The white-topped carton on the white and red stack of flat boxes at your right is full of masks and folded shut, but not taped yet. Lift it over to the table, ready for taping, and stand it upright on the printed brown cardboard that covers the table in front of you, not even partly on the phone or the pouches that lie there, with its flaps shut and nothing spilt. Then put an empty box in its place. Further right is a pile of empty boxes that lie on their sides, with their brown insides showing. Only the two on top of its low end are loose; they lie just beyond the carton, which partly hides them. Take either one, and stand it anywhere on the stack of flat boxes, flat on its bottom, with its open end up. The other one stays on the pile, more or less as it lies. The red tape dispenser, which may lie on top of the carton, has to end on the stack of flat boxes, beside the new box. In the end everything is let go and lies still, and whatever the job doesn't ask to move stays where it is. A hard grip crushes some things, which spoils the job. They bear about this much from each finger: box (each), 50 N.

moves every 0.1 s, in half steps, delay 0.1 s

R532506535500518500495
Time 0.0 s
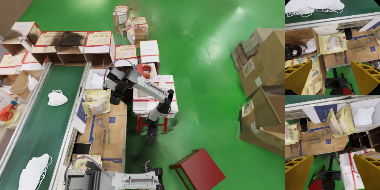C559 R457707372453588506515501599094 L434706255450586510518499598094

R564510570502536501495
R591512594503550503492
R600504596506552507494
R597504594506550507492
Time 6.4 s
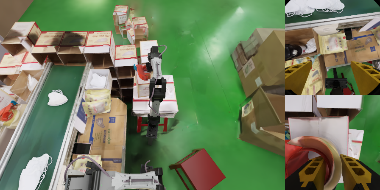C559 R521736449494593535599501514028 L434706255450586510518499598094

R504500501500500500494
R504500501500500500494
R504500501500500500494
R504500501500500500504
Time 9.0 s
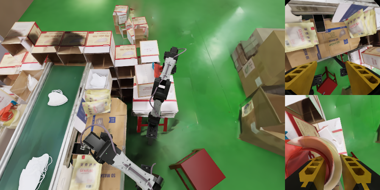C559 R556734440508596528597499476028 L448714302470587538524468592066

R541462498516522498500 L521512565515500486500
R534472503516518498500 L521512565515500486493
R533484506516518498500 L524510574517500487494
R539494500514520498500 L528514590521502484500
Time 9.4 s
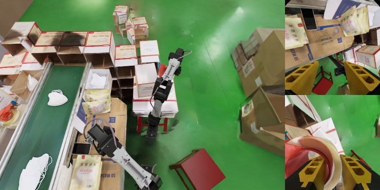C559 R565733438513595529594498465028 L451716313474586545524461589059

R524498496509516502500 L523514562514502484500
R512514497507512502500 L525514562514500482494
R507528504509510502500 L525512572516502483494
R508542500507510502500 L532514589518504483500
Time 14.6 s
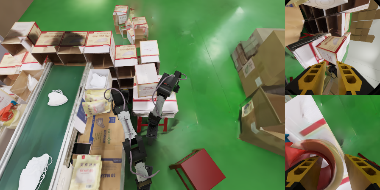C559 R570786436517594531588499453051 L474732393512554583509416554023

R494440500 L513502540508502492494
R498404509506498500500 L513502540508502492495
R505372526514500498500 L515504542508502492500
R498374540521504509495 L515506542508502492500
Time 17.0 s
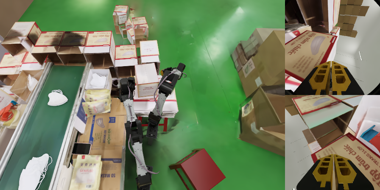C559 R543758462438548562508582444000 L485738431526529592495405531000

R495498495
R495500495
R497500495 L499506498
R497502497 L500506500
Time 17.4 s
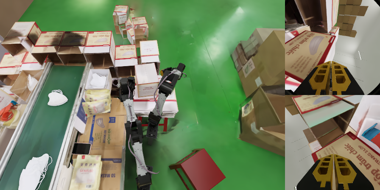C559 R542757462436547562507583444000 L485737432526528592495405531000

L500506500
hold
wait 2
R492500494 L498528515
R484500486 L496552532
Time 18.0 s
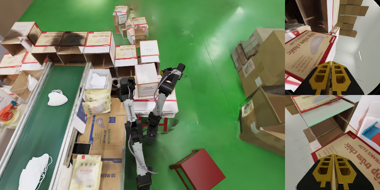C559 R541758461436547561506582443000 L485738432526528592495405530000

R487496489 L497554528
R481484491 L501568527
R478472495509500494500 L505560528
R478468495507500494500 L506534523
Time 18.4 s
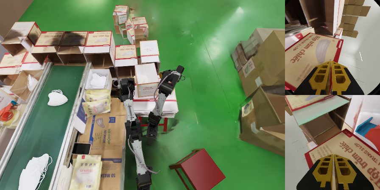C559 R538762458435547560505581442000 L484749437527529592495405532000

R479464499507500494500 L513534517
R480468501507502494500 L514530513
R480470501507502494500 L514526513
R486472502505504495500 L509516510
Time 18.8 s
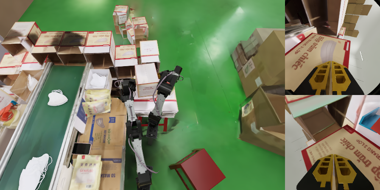C559 R534761457434546559505581442000 L487756439528530591495406533000

R488472501505504495500 L510508508
R488472501506504492500 L512498507504496501500
R486472502506502492500 L514498507
R492472502506502492500 L511506503
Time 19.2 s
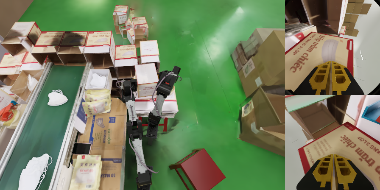C559 R532761456435547560505581442000 L488756440527528592496405530000

R490472503507502494500 L517508502
R486472502507502494500 L523510502
R481472499505500497500 L528510503
R479472499505500497500 L532506502
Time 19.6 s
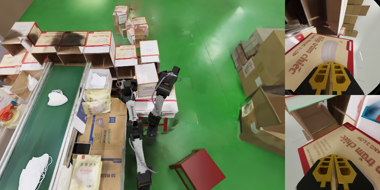C559 R532761456437548561506581442000 L488757441526528592496405530000

R479472499506498498500 L532504502
R479472499506498498500 L531504500
R479472499506496500500 L533504500
R479472499506496500500 L533504500
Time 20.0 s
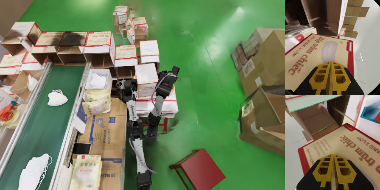C559 R532761456438548562506581442000 L488757441524528593496405530000

R479472499506496500500 L533504500
R481474499506494500500 L533504500
R484476500505494503500 L535500499498506499500
R485482500503494505500 L535496499499506498500
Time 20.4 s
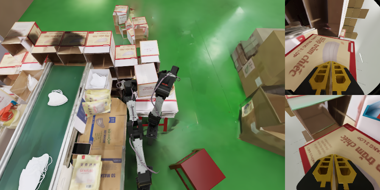C559 R532759456439549562507582443000 L487759441522529593494405531000

R487486499503494505500 L535492499499508498500
R489488499503494505500 L535488499502508499500
R490488501503496503500 L535480499502510499500
R490488501503496503500 L533482500502510499500
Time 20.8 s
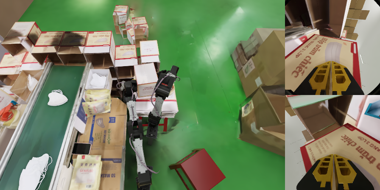C559 R531759456439549562507582443000 L487760441521530593494405532000

R492488500503496503500 L533480500502510499500
R492490500503496503500 L533480500502510499500
R492490500503496503500 L533480500504510499500
R492490500 L533478500504510499500
R492492500 L533480500502510499500
R492492502 L533480500504510499500
R492492500 L533478500504510499500
R492492500 L533480500502510499500
R492492500 L533480500504510499500
R494492502 L533478500504510501500
R494492502 L533480500504510501500
R494492502 L533480500504510501500
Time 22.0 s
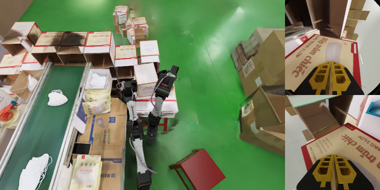C559 R531758456439548562507582443000 L487760441521530593493406532000

R494492502 L533480502504510501500
R494494502 L533480502504510499500
R494494502 L533480502504510499500
R488492485 L539476490504510501500
R481488468 L544474480504510501500
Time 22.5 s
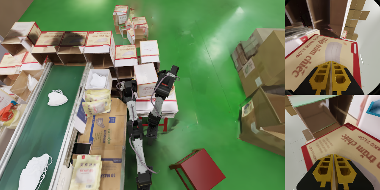C559 R531758456438548562507582444000 L487760441521530593493405532000

R475490453 L550474470502510499500
R471496444 L555474467502512499500
R466492434498494507500 L562464459504514499500
R462484427498492509500 L564452452504514499500
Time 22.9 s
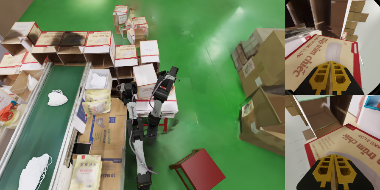C559 R530754449443550565509583445000 L486760433517532593492406534000

R457468416499488511500 L565434439506514500500
R451456409499484513500 L563414432508516500500
R447440402500482515500 L560392422511514501500
R444426399502482516500 L561380416513516503500
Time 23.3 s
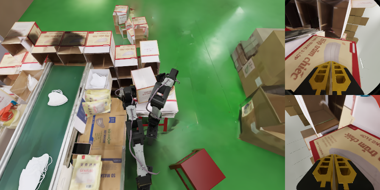C559 R527748438443553563513581443000 L483754421513534593489407536000

R438424398505478517500 L556378413513512503500
R431422402505472519500 L551386412513508503500
R425434419504468522500 L548404423513506501500
R422442434506464521500 L545418436513502501500
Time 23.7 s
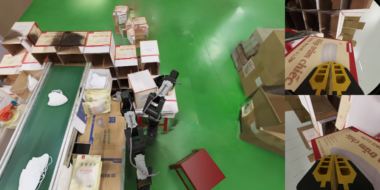C559 R521737422439555557518580443000 L478741404504534594488407534000

R428452447508466521500 L547432452512504499500
R418460449506462521500 L540444454512500497500
R410462447503458520500 L531450453512496497500
R412464449503460520500 L531454459512496497500
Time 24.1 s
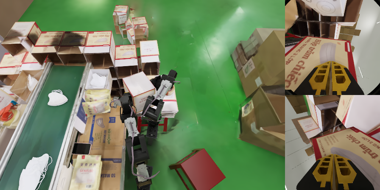C559 R512733416430554547525580446000 L473736392489534593486406532000

R413466446503460520500 L529456459512496497500
R410468441503458518500 L524460458512494497500
R414470440500460516500 L523464461512496497500
R417472435498460517500 L522466459512496497500
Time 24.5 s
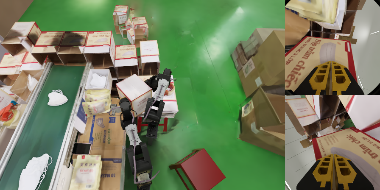C559 R501731411422553534534581453000 L468733379472533590482406529000

R419474428496460518500 L524470457512496497500
R420478426496460516500 L522474457512496497500
R423480421496462516500 L522476457512496497500
R428484416493464514500 L523480455510498497500
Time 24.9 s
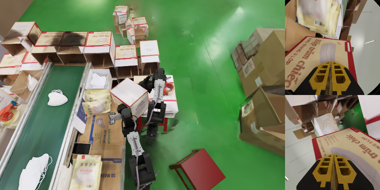C559 R491729403417552519542582462000 L463731366456531584478405524000

R431490411490464515500 L523484453510498497500
R451494430487474514500 L530484480508508498500
R452498428485476512500 L528486482506508498500
R449498423485472512500 L526490474506506498500
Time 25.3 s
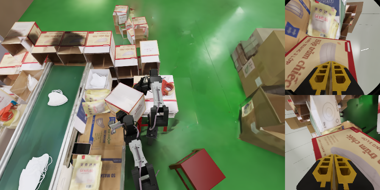C559 R482727395414551508547583470000 L461731354444530577475405519000

R443500408484468510500 L522492457506500498500
R458500426482476509500 L526490483505508497500
R458502426481478507500 L519490487505508497500
R450504422481476507500 L511494480505506497500
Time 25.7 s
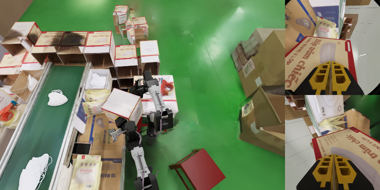C559 R475727386414550497550584477000 L459731342434529569474405515000

R443506408479472506500 L505496465505504497500
R462504427476480504500 L510486491508512498500
R461508430471484501500 L503486497510512497500
R451510426474482503500 L496492491505512497500
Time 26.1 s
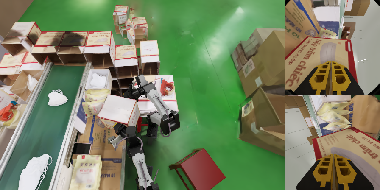C559 R466728377414549487551585485000 L456732331426528561473404512000

R443512416475478500500 L490496478505510497500
R464510433472486497500 L500490500507516496500
R460514434472486495500 L493494504506518498500
R449516433477484498500 L483502498503518497500
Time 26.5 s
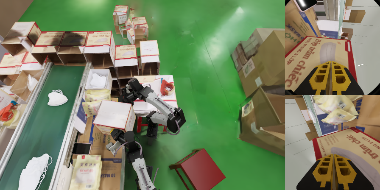C559 R457729367415548479551585489000 L451733321420528553472404508000

R438516423479482497500 L477504490503516497500
R457516439476486494500 L489500507503522497500
R457520439475486492500 L487504506501522498500
R448520435478484493500 L479506499502522499500
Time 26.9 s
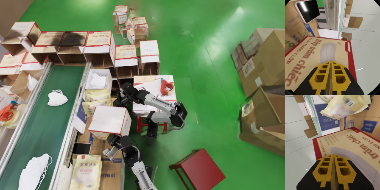C559 R450731360416548475552585490000 L446735314418528549471405505000

R434520424478480493500 L470508489502518499500
R456518441480486493500 L485504506502522499500
R456522443481486492500 L483508507500522500500
R448522437482484496500 L477510500502522499500
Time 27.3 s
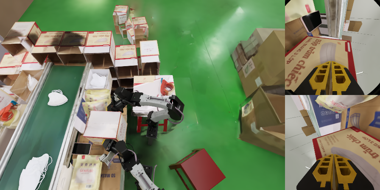C559 R441733353418548470553585492000 L440737307415528545470405504000

R451522439482484494500 L480510503502522499500
R460534449483486492500 L486518510501524498500
R461536452486488495500 L487520514502524499500
R469544461489488497500 L492526517502524499500
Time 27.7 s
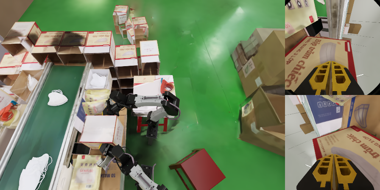C559 R433737347419547465553585493000 L435741301413528541470405503000

R486558469488490493500 L500532523502524499500
R493558483488492493500 L505530526504526499500
R495552489488492493500 L503520520504524499500
R498550499489492490500 L503516512503524497500
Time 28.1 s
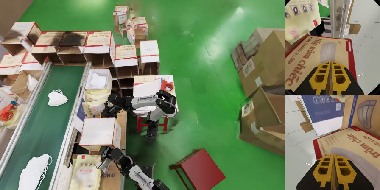C559 R431742346420546462552585493000 L434747299414528542471404504000

R499544511491494490500 L501512504503522497500
R498534523494496493500 L498502494504520499500
R498526532 L496498486502516499500
R496526538500504494500 L493496481502510499500
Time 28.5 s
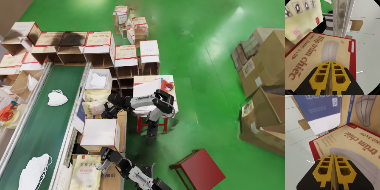C559 R432744345423545455554584491000 L436748299418528550470405505000

R492524539503506495500 L489496480
R489524544505510497500 L485494473
R488522549507512496500 L481494468
R488522555509514496500 L480494462499492502500
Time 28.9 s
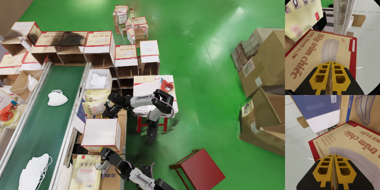C559 R433744345425543450554583491000 L437748300422528556469405506000

R487522559509514496500 L476494457499490502500
R483520562511516495500 L476494455499488502500
R479518561514518496500 L474498455498486501500
R477516562514520498500 L472502456496482501500
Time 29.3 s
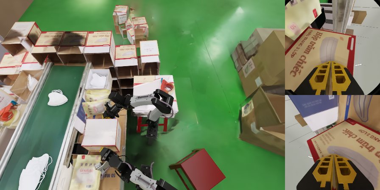C559 R435745345427543447556583491000 L438747299425527560470405505000

R475518562516522498500 L469504454496480501500
R475518562516522498500 L469504454496478501500
R473518563515524496500 L469504454496478501500
R473518563515524496500 L467504455496476501500
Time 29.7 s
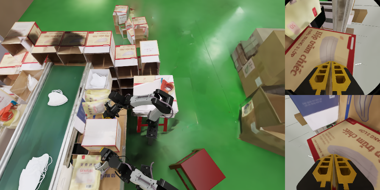C559 R434745346427543447555583491000 L437747299424527560470405505000

R477518556514522496500 L473504462496480501500
R485516543514520496500 L480504472496486499500
R488512532512516497500 L487502481496490499500
R490506523510512499500 L491500490498494501500
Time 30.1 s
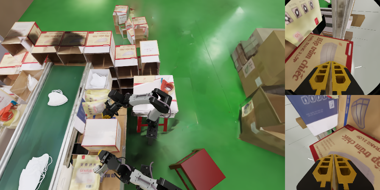C559 R433746351424546454556582491000 L435747294421528554470405505000

R492504519506508500500 L495498497
R497504511504506499500 L496496499
R499504504 L498494501
L498494501
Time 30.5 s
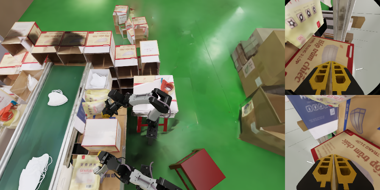C559 R432747353423547458556583491000 L434748294420529553469405505000

L499494502
R501500496 L499494502
R501500496 L499496502
R501500496
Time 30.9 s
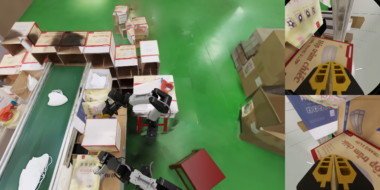C559 R432747353423547458556583491000 L434748294420529553470405505000

R501500496
R501500496 L501496502
L501496502
R536478509 L498480484500500500519
R570456521 L496464468500500500519
R590434544507508504500 L495444458501502504530
R590422559518512512500 L497430464504506507519
R586430576527520509500 L502432467502510508528
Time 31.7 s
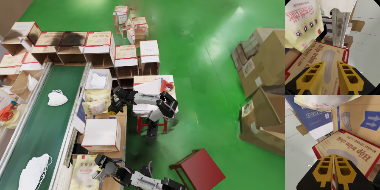C559 R446742360423553463561578485000 L432743285418531548467406504036

R586442589534526503500 L503436470502512506519
R584454606541534499500 L504436470502514506528
R584462621548540495500 L505436472502514506519
R586470628551546489500 L505438472502514506528
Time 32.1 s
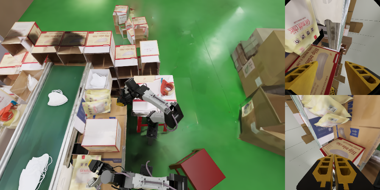C559 R461734377419558489559579483000 L431735276417531547467406503074

R590474631552550484500 L505436474502514506520
R592476631551552480500 L507454488502514506510
R596478630548554479500 L509470504500514506500
R595484626542556481500 L510488514501512502500
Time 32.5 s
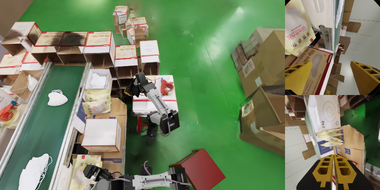C559 R475730399426562527560579483000 L431728272418528549470405503093

R595488624539558483500 L507492513501510502500
R588500615532562487510 L504492509501506502500
R586518606525564491510 L506492507
R581548595513570501517 L503492505
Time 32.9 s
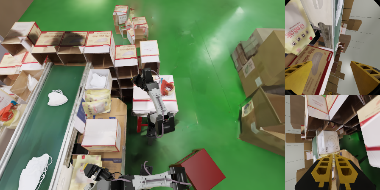C559 R487724420441551563557581488009 L431728273419528551470405504093

R580564591506574507510 L503496503
R579574587502576514515
R581576586500580516511
R584576583499582519516
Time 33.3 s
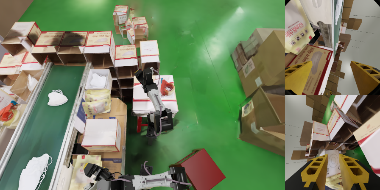C559 R496729437463538585546587481029 L432727273419528552470405504093

R584576581501582520511
R585572579503582520516
R582574576503580520511
R581572574506580521516
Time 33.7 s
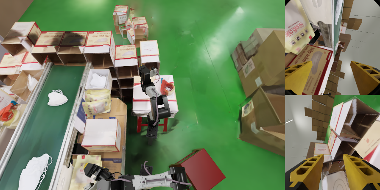C559 R506736454495528596526593474050 L432727273419528552470405504093

R581564574509580520511
R560536546506560515505
R540510516504538509500
R522490498505520505500
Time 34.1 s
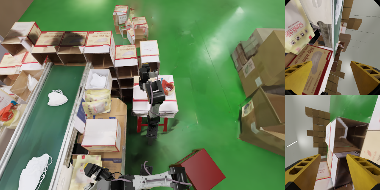C559 R515745463522527594511595470061 L432727273419528552470405504093

R510490499505512503500
R504494499502506501500
R502496499
hold
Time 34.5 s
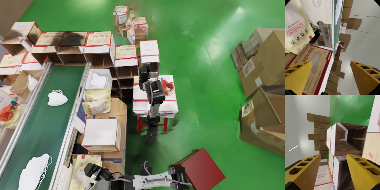C559 R516744463526526593509595471061 L432727273419528552470405504093

hold
hold
hold
hold
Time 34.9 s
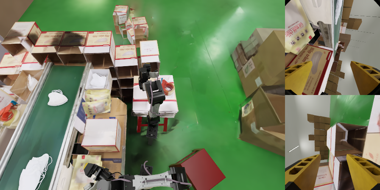C559 R516744463526525593509595472061 L432727273419528552470405504093

R507510527509510502500
R516520554519518503500
R520532551515520502500
R527548549511522501494
R533538555518528504494
